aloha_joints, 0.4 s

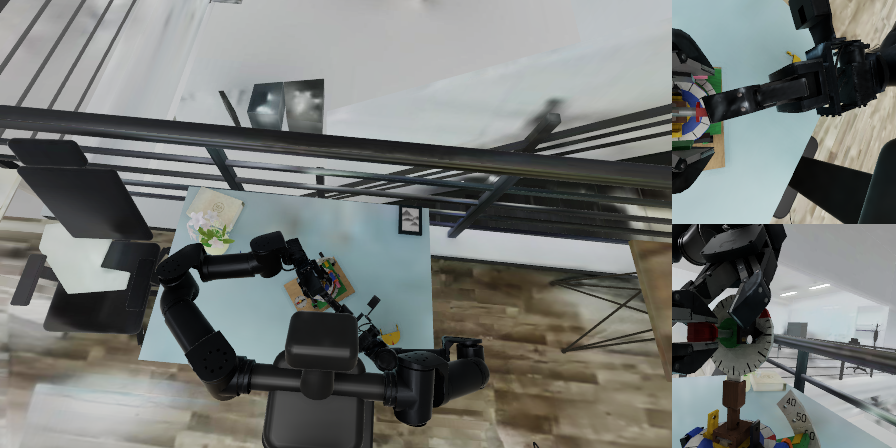R joints -19 -54 97 -132 -104 -42 9, 256 14 278, 65 76 -2, 8 -9 -99, 18. L joints -67 48 -84 -125 11 14 -74, 270 31 294, -37 -36 -86, -55 83 -11, 68. Camera 72 -22 1427, 37 1 -93, 8 -100 2
[-1.174, 0.835, -1.469, -2.186, 0.192, 0.247, -1.294, 0.63, -0.323, -0.938, 1.685, -2.303, -1.820, -0.738, 0.165, 0.17]

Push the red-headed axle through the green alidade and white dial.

[-1.166, 0.844, -1.461, -2.157, 0.212, 0.207, -1.300, 0.26, -0.324, -0.935, 1.685, -2.315, -1.815, -0.744, 0.139, 0.00]
